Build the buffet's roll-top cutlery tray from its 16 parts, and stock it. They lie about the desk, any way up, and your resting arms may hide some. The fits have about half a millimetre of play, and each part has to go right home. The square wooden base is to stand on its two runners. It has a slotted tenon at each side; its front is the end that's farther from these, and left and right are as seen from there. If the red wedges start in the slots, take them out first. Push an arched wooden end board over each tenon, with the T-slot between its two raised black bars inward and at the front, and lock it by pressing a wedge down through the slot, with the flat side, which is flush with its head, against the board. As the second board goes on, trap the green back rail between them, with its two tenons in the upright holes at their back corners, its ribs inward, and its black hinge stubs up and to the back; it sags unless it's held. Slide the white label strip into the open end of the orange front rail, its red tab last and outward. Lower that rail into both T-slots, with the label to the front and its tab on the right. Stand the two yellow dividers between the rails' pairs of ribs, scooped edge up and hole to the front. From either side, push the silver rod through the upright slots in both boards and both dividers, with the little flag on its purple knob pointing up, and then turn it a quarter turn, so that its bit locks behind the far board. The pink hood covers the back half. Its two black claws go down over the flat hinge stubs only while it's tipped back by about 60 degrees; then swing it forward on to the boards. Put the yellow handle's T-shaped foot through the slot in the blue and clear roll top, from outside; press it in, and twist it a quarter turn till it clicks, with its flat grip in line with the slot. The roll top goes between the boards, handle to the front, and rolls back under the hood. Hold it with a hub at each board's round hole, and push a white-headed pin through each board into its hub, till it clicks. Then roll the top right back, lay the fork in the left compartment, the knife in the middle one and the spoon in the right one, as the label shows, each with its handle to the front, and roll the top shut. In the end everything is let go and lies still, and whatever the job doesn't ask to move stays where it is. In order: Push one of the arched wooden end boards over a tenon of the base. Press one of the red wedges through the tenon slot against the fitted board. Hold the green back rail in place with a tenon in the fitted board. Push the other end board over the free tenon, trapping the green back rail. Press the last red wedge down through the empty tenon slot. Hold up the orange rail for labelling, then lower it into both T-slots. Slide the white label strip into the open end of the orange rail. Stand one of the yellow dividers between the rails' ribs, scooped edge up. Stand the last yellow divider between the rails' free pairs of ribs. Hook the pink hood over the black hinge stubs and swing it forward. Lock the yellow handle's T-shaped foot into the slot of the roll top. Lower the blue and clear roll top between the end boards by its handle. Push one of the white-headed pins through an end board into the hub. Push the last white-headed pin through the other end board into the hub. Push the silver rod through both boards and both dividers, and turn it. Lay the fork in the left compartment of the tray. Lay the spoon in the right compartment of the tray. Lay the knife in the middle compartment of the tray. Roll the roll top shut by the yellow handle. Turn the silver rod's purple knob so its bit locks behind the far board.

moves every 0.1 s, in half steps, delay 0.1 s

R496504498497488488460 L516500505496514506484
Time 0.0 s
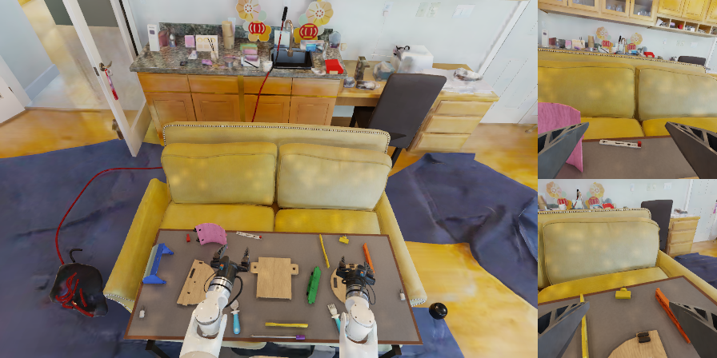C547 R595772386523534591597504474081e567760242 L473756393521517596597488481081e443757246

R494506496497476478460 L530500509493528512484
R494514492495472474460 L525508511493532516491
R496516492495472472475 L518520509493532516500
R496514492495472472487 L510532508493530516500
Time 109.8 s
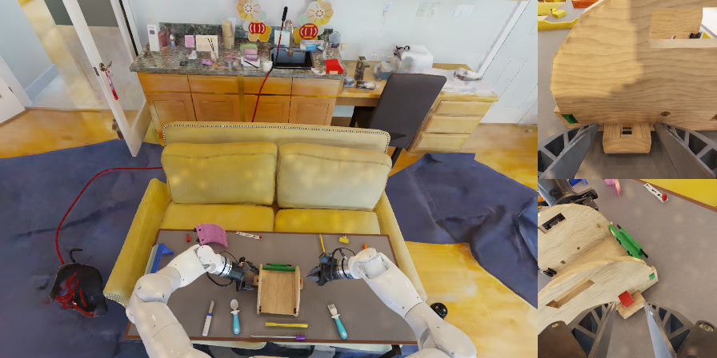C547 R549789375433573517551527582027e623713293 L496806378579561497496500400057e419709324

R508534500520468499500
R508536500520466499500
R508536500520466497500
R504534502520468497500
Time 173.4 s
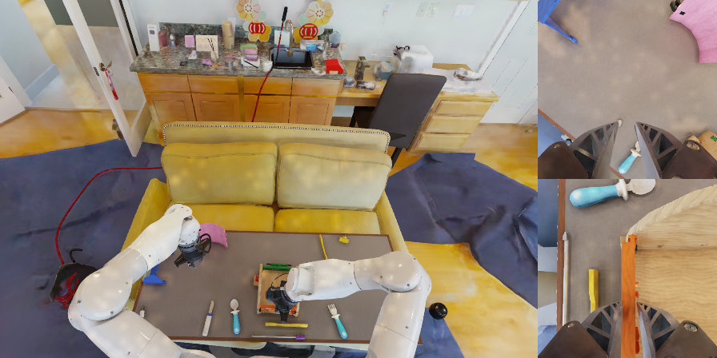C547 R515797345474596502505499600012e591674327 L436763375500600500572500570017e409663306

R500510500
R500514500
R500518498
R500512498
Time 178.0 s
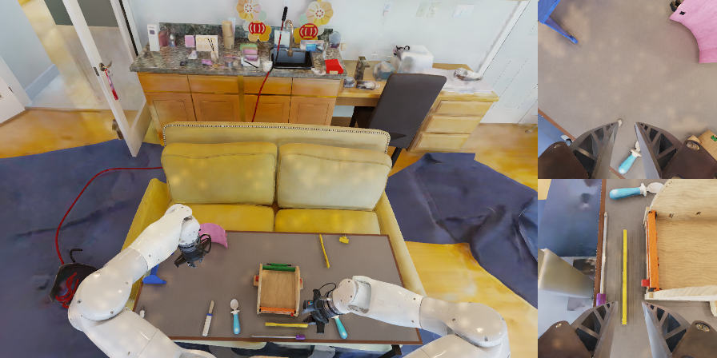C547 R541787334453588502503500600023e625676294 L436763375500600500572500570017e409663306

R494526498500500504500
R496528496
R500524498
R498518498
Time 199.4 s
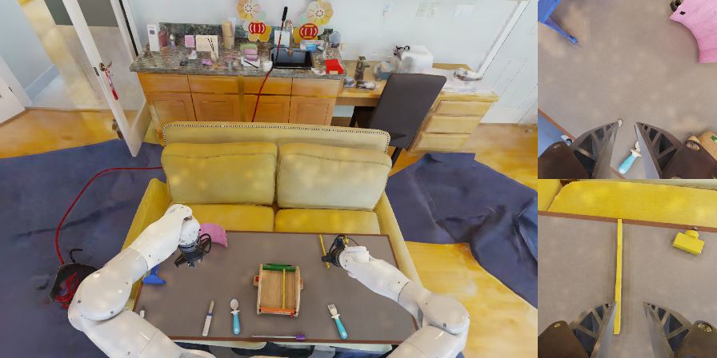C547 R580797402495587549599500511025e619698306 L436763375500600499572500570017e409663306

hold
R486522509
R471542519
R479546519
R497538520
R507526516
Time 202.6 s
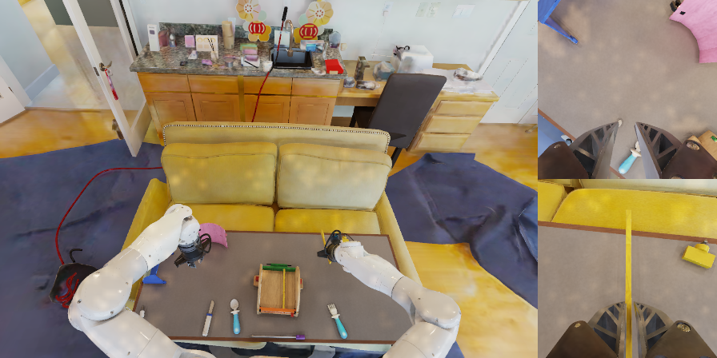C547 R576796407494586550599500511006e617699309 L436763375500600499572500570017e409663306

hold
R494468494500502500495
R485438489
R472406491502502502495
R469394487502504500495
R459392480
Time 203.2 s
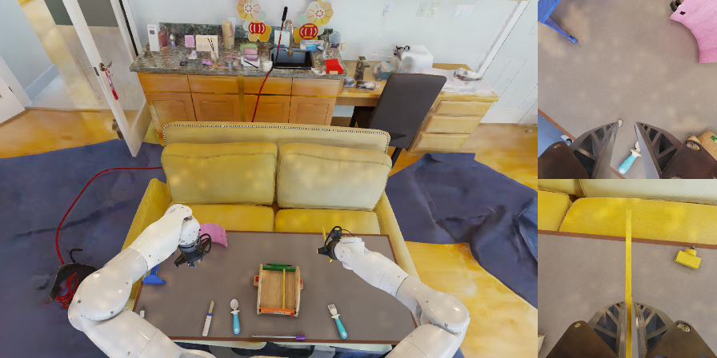C547 R574783404496587550600499508006e619695307 L436763375500600499572500570017e409663306

R449398470502502502495e508484492
R442428465e502496498
R440454463500502502495
R440470459
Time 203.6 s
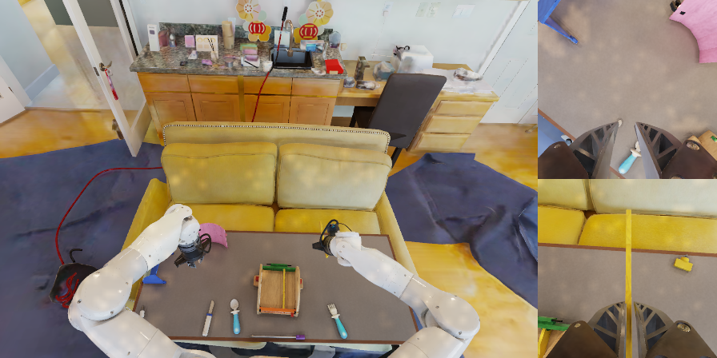C547 R565766398498586550600499505006e620692305 L436763375500600499572500570017e409663306

R436476461500500500495
R434488459
R434496455500500502495
R459496472
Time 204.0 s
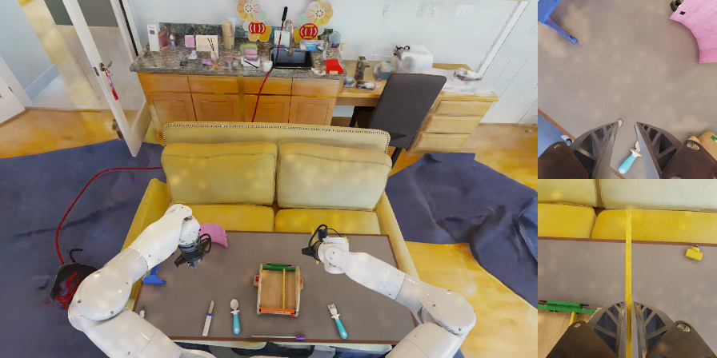C547 R553763390499587550600500503006e618691308 L436763375500600499572500570017e409663306

R459498470500500500495
R448498462
R430500451500500500495
R459502472
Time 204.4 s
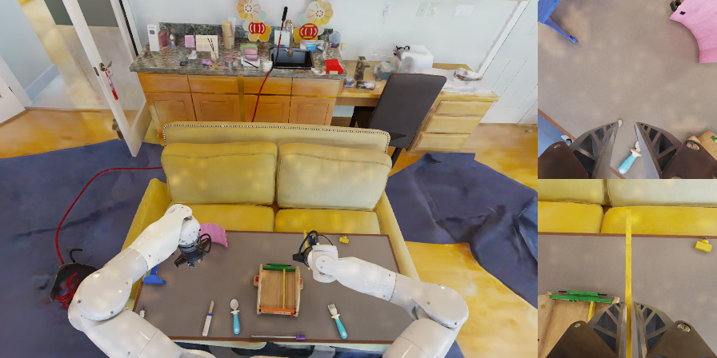C547 R544762383500586551600500501006e615690312 L436763375500600499572500570017e409663306

R458502468
R450502462
R432502451498500502495
R459502470e473474523
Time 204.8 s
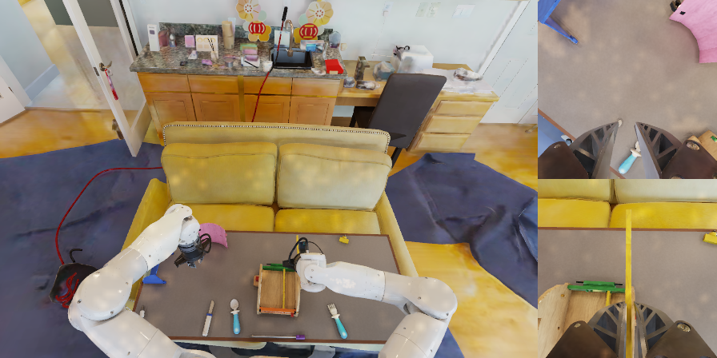C547 R535762377500586551600500500006e610690317 L436763375500600499572500570017e409663306

R461508470e469468523
R454512464502502498495
R440518451
R463512470
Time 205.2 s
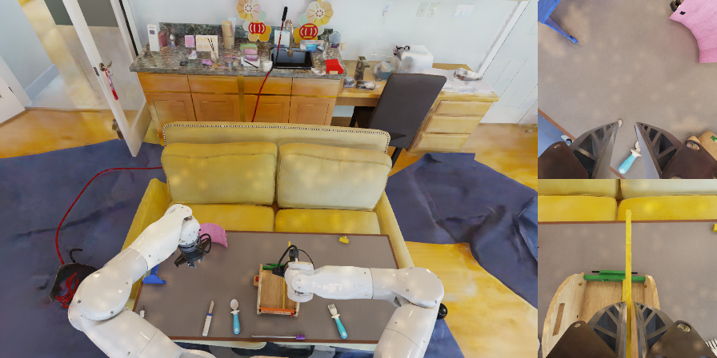C547 R525763370501586551600500498006e602687323 L436763375500600499572500570017e409663306

R471526475498500500495e463476520
R465542472e447474526
R458550468500500498495
R469558473500502498495
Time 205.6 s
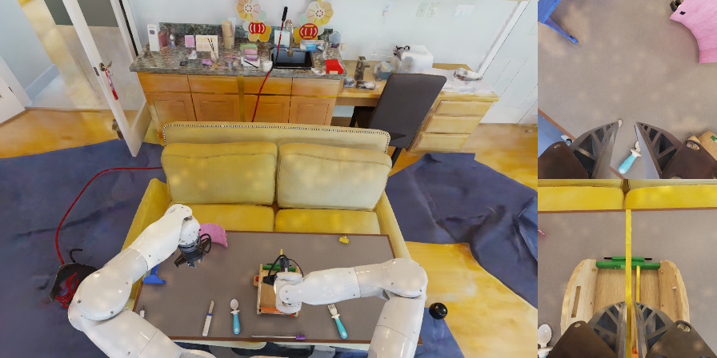C547 R518769364501586551600501497006e593685328 L436763375500600499572500570017e409663306

R477568477
R483568481498502498495e453506518
R487546487e459488514
R498534496
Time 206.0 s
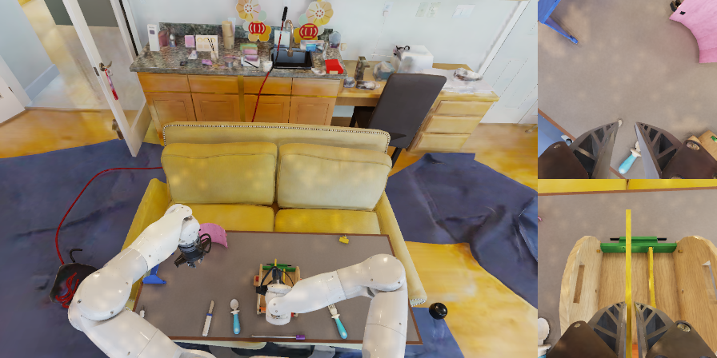C547 R513782360502587550600501496006e584688332 L436763375500600499572500570017e409663306

R498534500
R498538494
R496530496500502500495e476496507
R498524496e476490505
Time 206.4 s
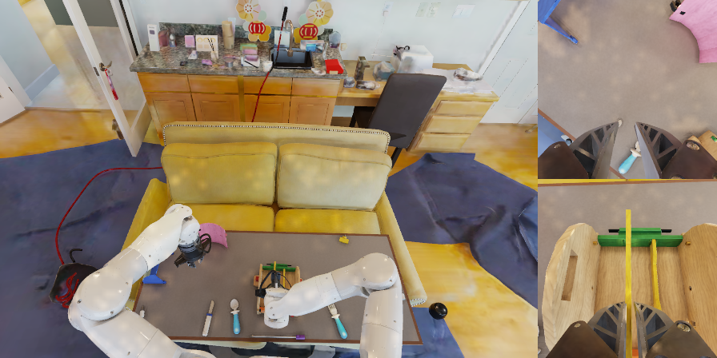C547 R512788360502586550600500495006e581689333 L436763375500600499572500570017e409663306

R500516500
R500516498
R496518496
R498518496
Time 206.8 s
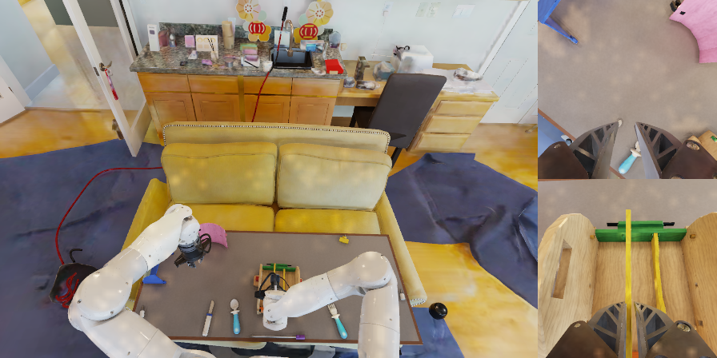C547 R512791360503586551600500494006e578689334 L436763375500600499572500570017e409663306

R498516498e486494503
R498510498e488490503
hold
hold
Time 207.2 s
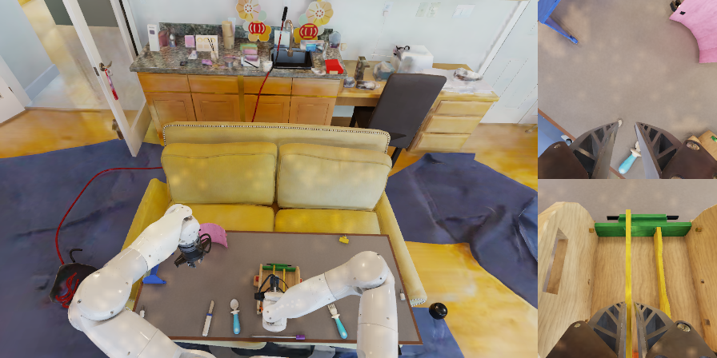C547 R511794359503586550600500495006e576689335 L436763375500600499572500570017e409663306

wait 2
R498506502504500500495
R496510502508500500495
R498512500506500498495
R502510496
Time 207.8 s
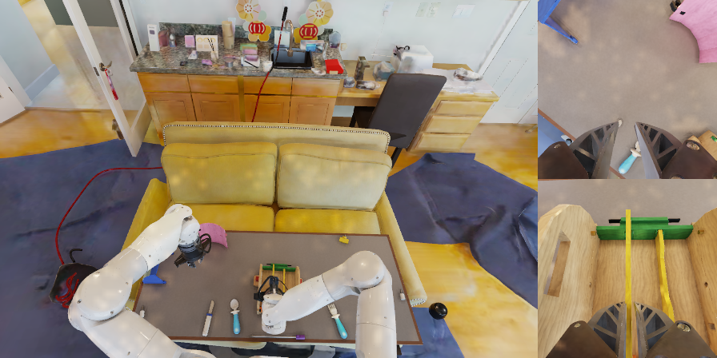C547 R511795360503584553600500495006e574689335 L436763375500600499572500570017e409663306

R502508498
R502510498502500500495e486494503
R500510498e484492503
R500506500
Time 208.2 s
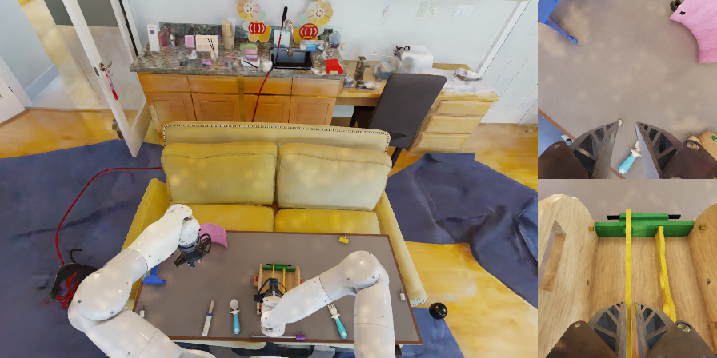C547 R511797360503584554600500494006e572689335 L436763375500600499572500570017e409663306

R500504500
R500504496
R500506496496500500495
R500508496494500500495
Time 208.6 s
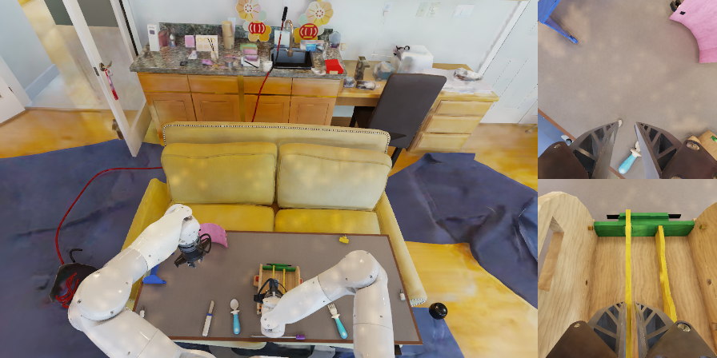C547 R511797360503584554600500494006e571689335 L436763375500600499572500570017e409663306

R500508500494500500495
R500508498494500500495
R500510498
R500514500
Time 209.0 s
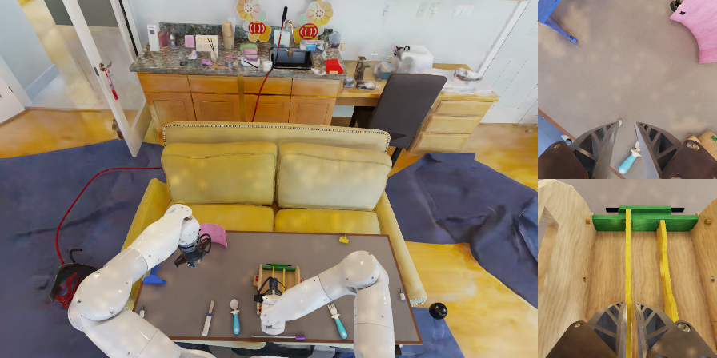C547 R511799360503586551600499495006e572690335 L436763375500600499572500570017e409663306

R500516500
R500516500
R500514500
R500512500
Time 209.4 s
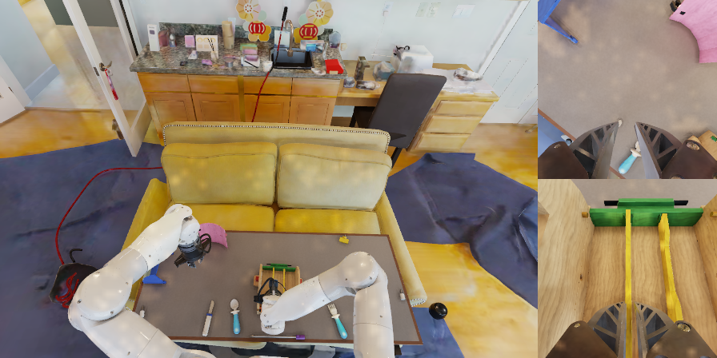C547 R511801360503586551600499494006e572691335 L436763375500600499572500570017e409663306

R500510500
R500508500
R500506500
R500506500
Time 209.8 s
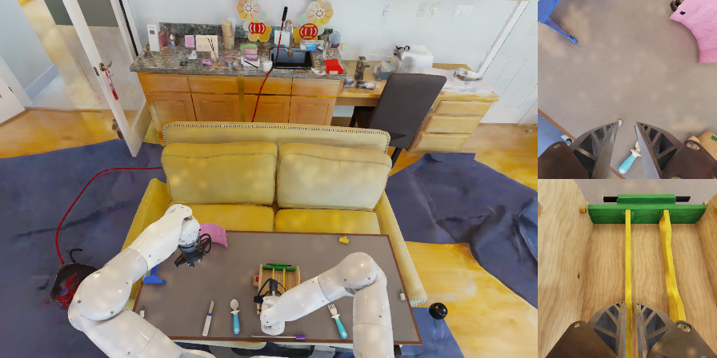C547 R511802360503586551600499494006e571692335 L436763375500600499572500570017e409663306

R500506500
R500506500
R500506500
R500506500
R500504500
R500504500
R500506500
R500506500
R500506500
R500504500
R500504500
R500506500500500500514
R500506500500500500513
R500504498498500500509
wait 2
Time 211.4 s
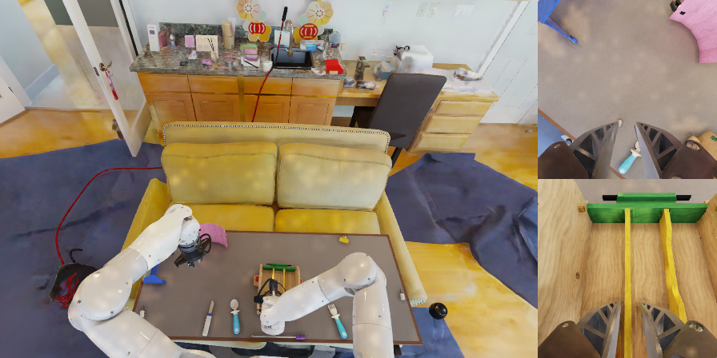C547 R511803360504586551600499494017e571692335 L436763375500600499572500570017e409663306

hold
R500490492
R499480486
R499458476
R499442468
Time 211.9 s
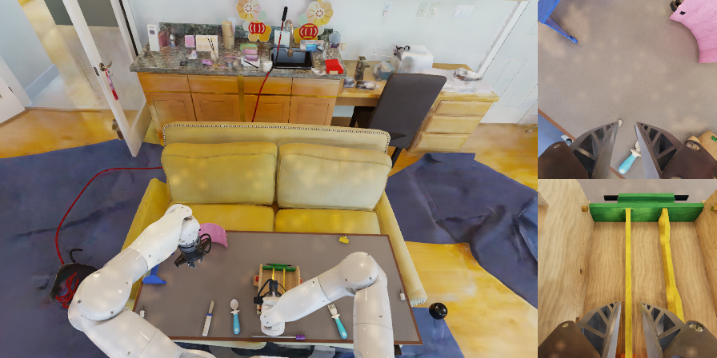C547 R511800358504586550600499494017e573691335 L436763375500600499572500570017e409663306

R501430484500492508500 L508500510504486498506e506486498
R508428502499488516500 L515500517508472494506e504488496
R510450508499492512500 L509498512506480496500
R508450504499490512500 L506500510506482494500
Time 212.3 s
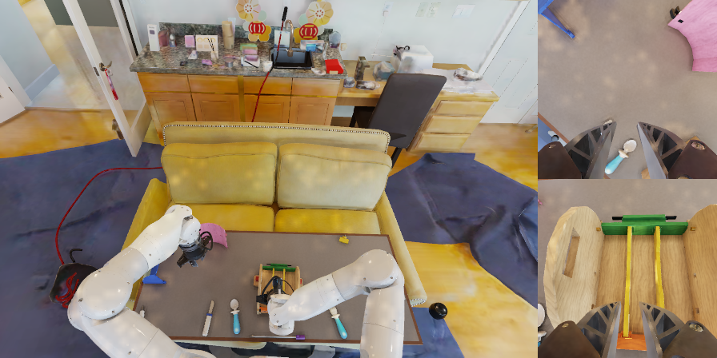C547 R512788355496587549600506499017e583683332 L438763378502600503563496577022e409661306

R512438505497486516500 L511500512508478492500
R517424513497488518500e606478443 L511500514508476494500
R508452508499492512500e562494463 L508500508504486496500
R515458513501492512500 L508500508504488496500
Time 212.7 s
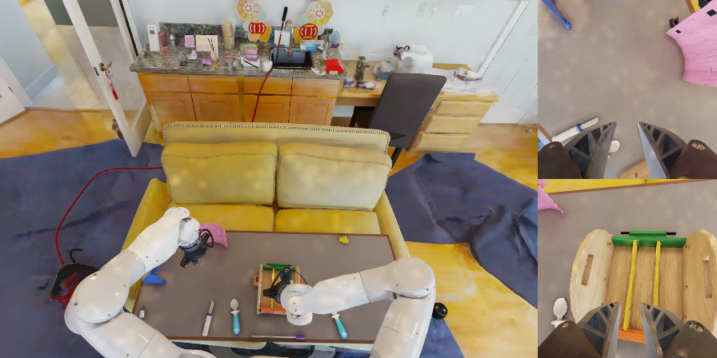C547 R515776357483587546599516507017e599678323 L439763380506600508551490585022e408662305

R529450517499486514500 L511500512506480494500
R541440526499488518500 L515498513506478492500
R525464515499494512500 L510498510504486496500
R533480521498494510500 L508498510506486496500
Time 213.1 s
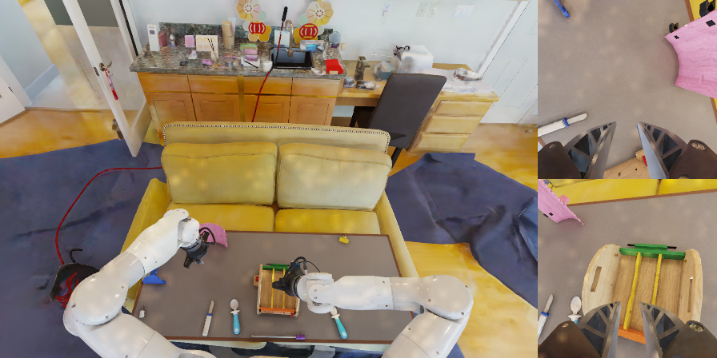C547 R520767360470585543595526515017e614676310 L441763382508599512540486591022e407663304

R547482528497488514500 L513500511506480494500
R566476545499490518500e560534417 L513498515508478492500
R541486528498494510500e534528450 L508500510504488496500
R541496526498496510500 L508500506504486496500
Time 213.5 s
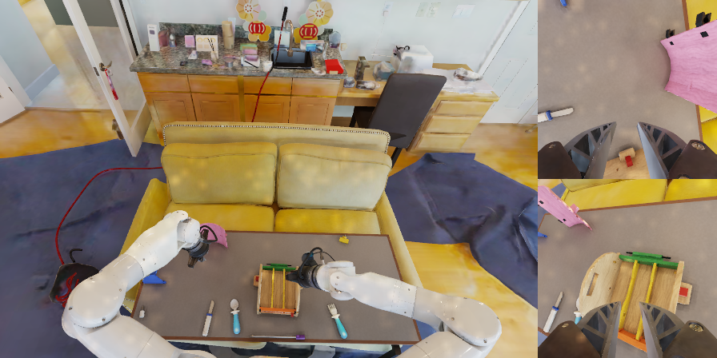C547 R528763365458583538591536522017e624680298 L443763385510598518527480594022e406664303

R549498528497488514500 L513500511506480494500
R572502543497490516500 L515500513508478492500
R545504528498494510500 L508500510504486496500
R545506526496494510500 L508502506504486496500
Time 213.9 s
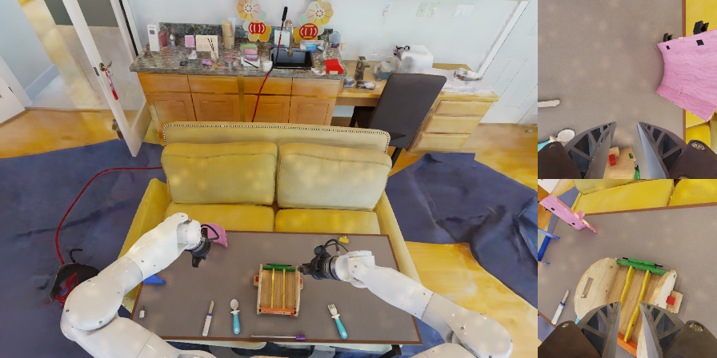C547 R538762371447578533585545528017e627684291 L445763387511597523514476596022e405665302

R551504528497488516500 L511500512506480494500
R574504545497492516500 L515500511506478492500
R547504528496494508500 L510500508504488496500
R545508528498494508500 L510502508504488496500
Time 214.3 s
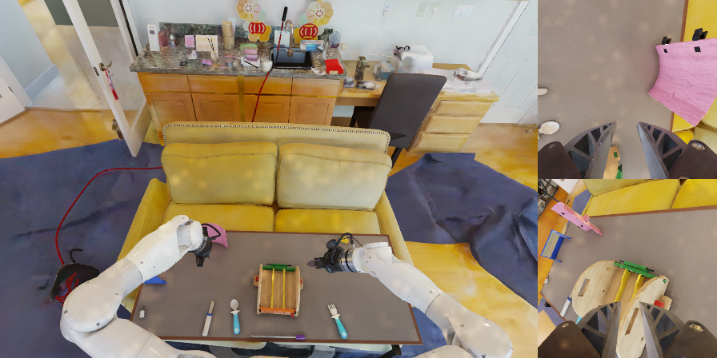C547 R548762376437573527577554533017e628686290 L446763389511595528500472596022e404666302

R547510530497488516500 L511502512506480494500
R570518539495490516500 L513502511506476492500
R545516526496494508500 L510500506504486496500
R539530520498494508500 L508500508504488496500
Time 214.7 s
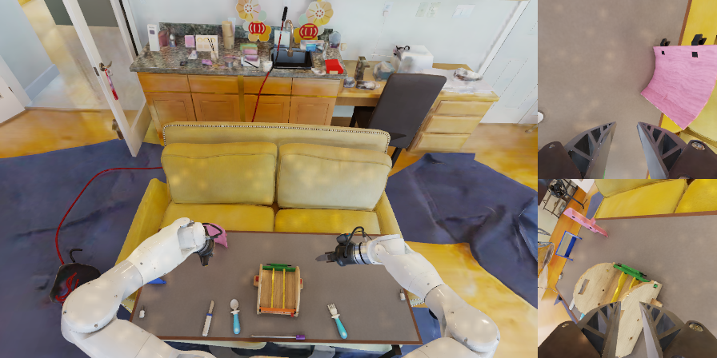C547 R557763382428566520568563538017e625687296 L448763392511594533486468594022e403668302

R531538517499490512500 L508500510504484494500
R541548516494492508500 L508502508504484496500
R531536515496494506500 L508502508504488496500
R525528513498494506500 L508502504504492496500
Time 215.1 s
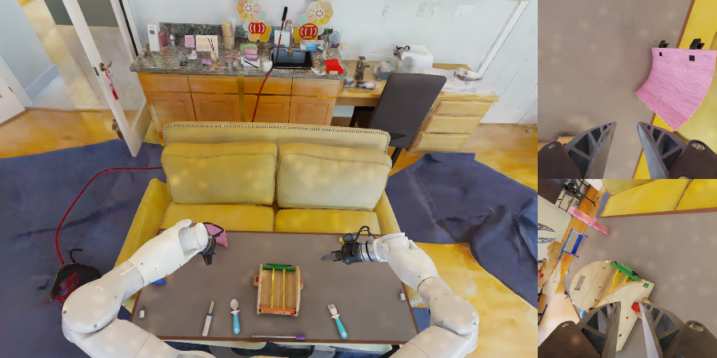C547 R563769385422561514560568541017e621691304 L450763394510592537476466591022e403669302

R516520505 L508500510506482494500
R508512502 L513500511506476494500
L515502511506480494500
L510502506504490496500
